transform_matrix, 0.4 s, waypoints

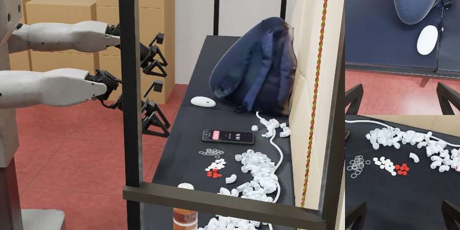R 606 -292 135, 81 -9 -58, -1 -99 14, 89. L 592 280 117, 78 6 -62, -3 -99 -14, 89. Base. Camera 631 -1673 781, 0 92 -40, 100 0 0
right matrix: 0.586 -0.012 0.810 0.606 0.106 -0.990 -0.091 -0.292 0.804 0.139 -0.579 0.135; gripper: 0.089
left matrix: 0.621 -0.032 0.783 0.592 -0.128 -0.990 0.061 0.280 0.773 -0.138 -0.619 0.117; gripper: 0.089
base: 0.000 0.000 0.000

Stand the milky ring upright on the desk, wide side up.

right matrix: 0.586 -0.012 0.810 0.606 0.106 -0.990 -0.091 -0.292 0.803 0.139 -0.579 0.135
left matrix: 0.621 -0.032 0.783 0.593 -0.128 -0.990 0.061 0.280 0.773 -0.138 -0.619 0.117
base: 0.018 0.011 0.014
